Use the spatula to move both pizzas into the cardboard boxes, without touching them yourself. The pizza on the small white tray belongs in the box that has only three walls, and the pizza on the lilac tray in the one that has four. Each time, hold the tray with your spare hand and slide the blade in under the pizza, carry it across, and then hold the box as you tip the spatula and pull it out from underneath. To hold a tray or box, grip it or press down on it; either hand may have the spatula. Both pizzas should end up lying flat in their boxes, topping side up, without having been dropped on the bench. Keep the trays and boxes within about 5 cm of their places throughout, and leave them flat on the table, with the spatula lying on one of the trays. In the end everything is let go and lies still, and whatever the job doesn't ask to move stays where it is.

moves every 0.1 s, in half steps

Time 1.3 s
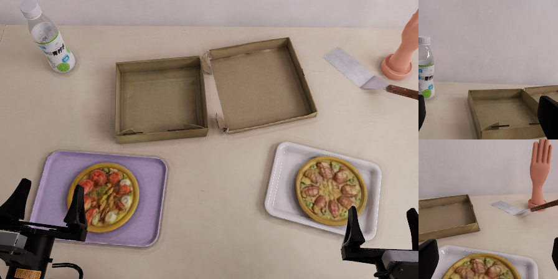C565 R577671289505514599600501495100 L427660304517496599598489483100

R504500502492502505500
R506498504487506507500
R511496509473510514500
R515490515465512517500
R516492521462514523500
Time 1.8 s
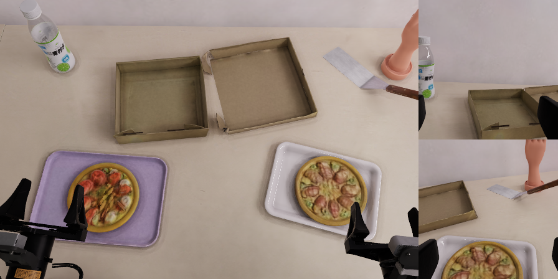C565 R578671290508530595599508489100 L427660304517496599598489483100

R514496525460512525500
R514502529460512527500
R515504533460512529500
R515506537462512533500
R515506543464510533500
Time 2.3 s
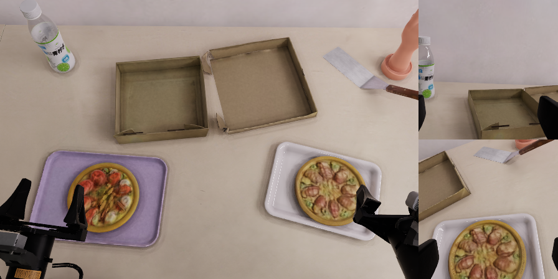C565 R581671295507558581594523475100 L427660304517496599598489483100

R518508549467508535500
R522510554467508535500
R527510562469508537500
R531512568471508538500
R538510571477508538500
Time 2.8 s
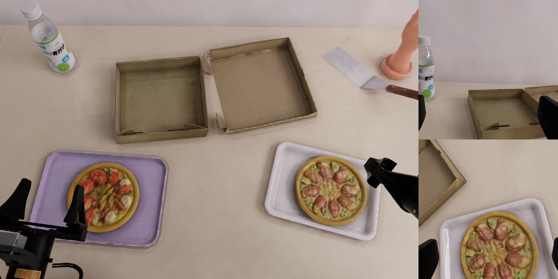C565 R585673307495576565584539461100 L427660304517496599598489483100

R542510573483508537500
R546510573487506533500
R548510572490506531500
R552508570494504529500
R554510570496506528500
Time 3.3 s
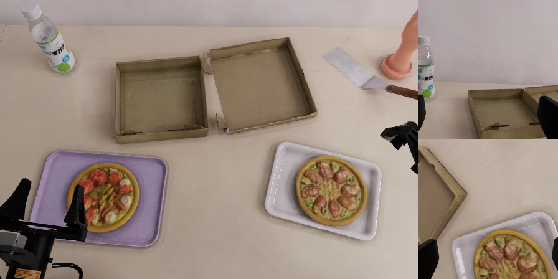C565 R594676320482579558572551453100 L427660304517496599598489483100

R555510568498504526500
R557510566500504524500
R561510561504504522495
R561512559506504522495
R565514557508504519489
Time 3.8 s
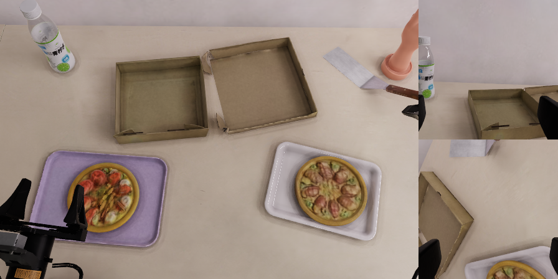C565 R608679335471575560558563449094 L427660304517496599598489483100

R566514555508504519491
R568514551510504519488
R570516549510504519492
R570518545511504517488
R570518543513504517491
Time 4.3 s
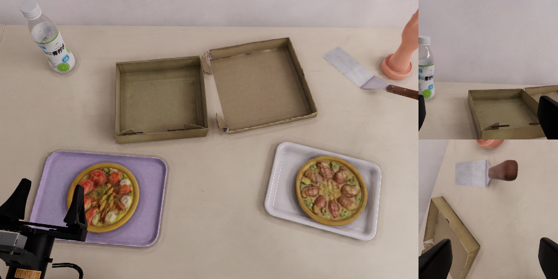C565 R622684345465568565547573450074 L427660304517496599598489483100

R565516535513504513484
R560516529513502513488
R550514524513502511489
R542512521511500509494
R529512518508500505494
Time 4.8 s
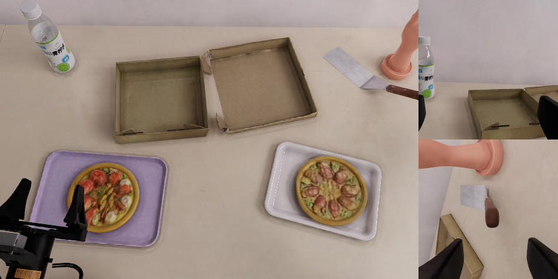C565 R633689351463560570539579453055 L427660304517496599598489483100

R520510519508500505500
R511510517506500504495
R507510517506498504500
R503504514
R499504514
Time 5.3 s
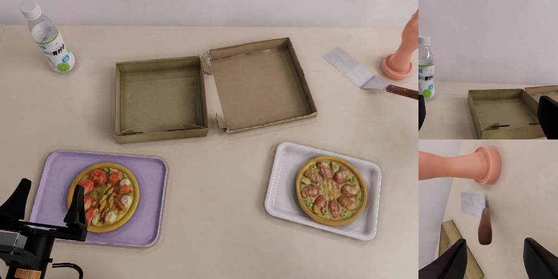C565 R636692353462558572537581454049 L427660304517496599598489483100

R495504514
R495502512
R493504515
R493504517
R495504514
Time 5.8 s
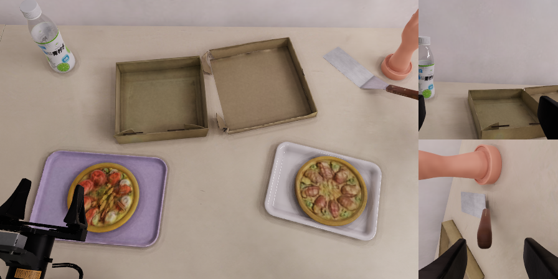C565 R635693354461558572537581455049 L427660304517496599598489483100

R497500512
R501498510
R501498508
R503498508
R501498508
R500498506
hold
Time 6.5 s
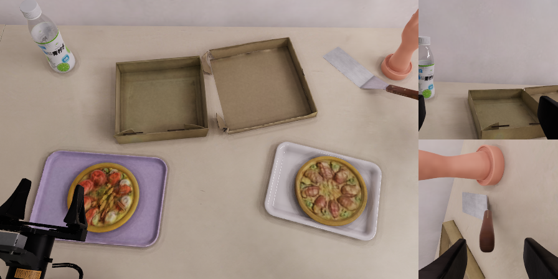C565 R634693356461557572537582456049 L427660304517496599598489483100

hold
hold
hold
R489506513
R476512526500496502500
R463524539498492504500
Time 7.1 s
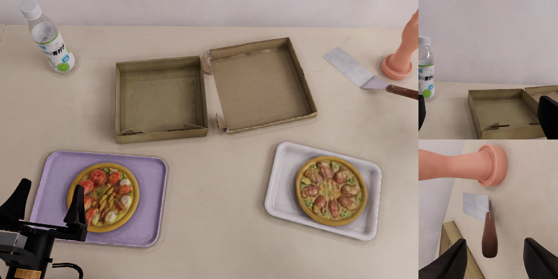C565 R633694359460557572538582457049 L427660304517496599598489483100

R455532546496490504500
R455536546496492506500
R459536543494492506500
R469530535496496504500
R478522526496498504500
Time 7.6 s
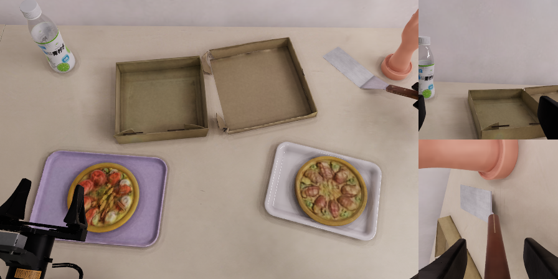C565 R624701367454557568538582458049 L427660304517496599598489483100

R485516517
R491512513498498502500
R494506506498500502460
R498502502498500502460
R498500500498500502466
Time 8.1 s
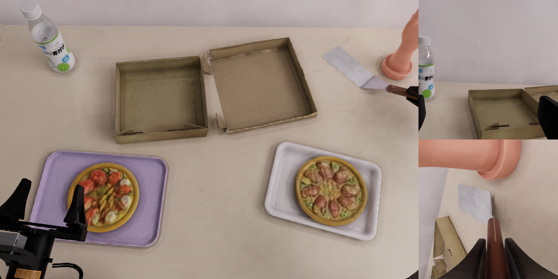C565 R622703370453557567538582458016 L427660304517496599598489483100

R500498500498500502485
R498500498498500502485
R498500498498500502485
hold
hold
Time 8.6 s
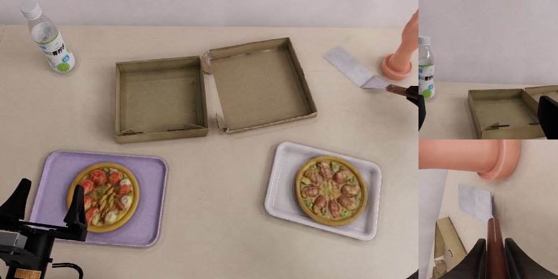C565 R623703370453557567538582457016 L427660304517496599598489483100

R500480500502500498490
R500462502506500496490
R489432509511496491490
R477402514517492487490
R471398516517492487490
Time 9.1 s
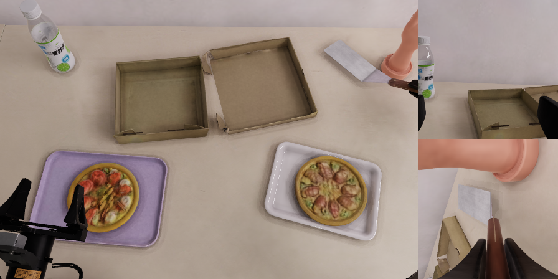C565 R621696371454556569542582461016 L427660304517496599598489483100

R471410514515492489490
R481440508510496493490
R490464503506498496490
R498474500
R500478500
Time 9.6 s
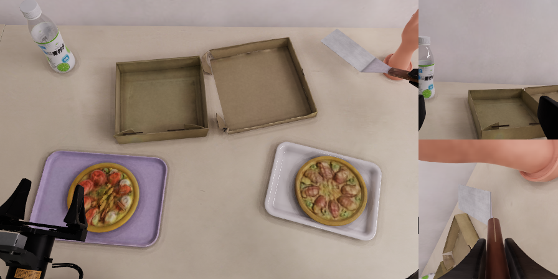C565 R618690373454555569545582465016 L427660304517496599598489483100

R500478500
R500478500
R500480500
R500488500
R500494500
